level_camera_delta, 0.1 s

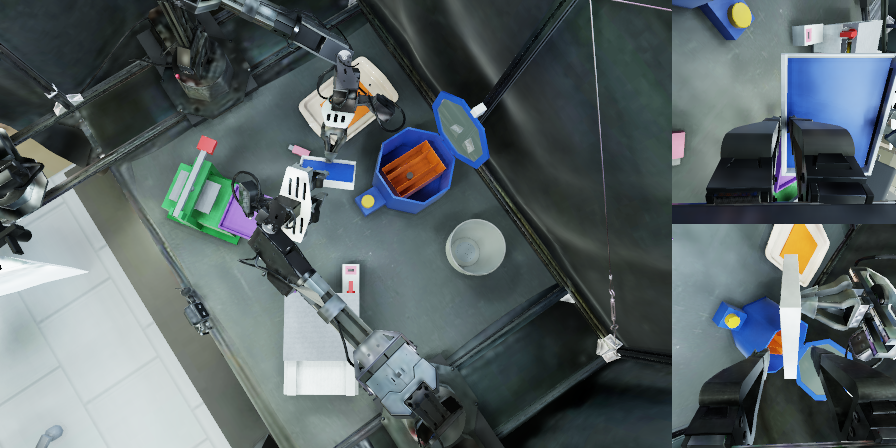R -14 1048 245, 40 71 57, 11 -66 75, 40. L 1 1105 319, -7 70 -71, -8 -71 -69, 5. Camera 1283, 1 99 16, 100 -1 0

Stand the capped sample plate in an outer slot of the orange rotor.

R503504504501501501501 L500500500500500500495
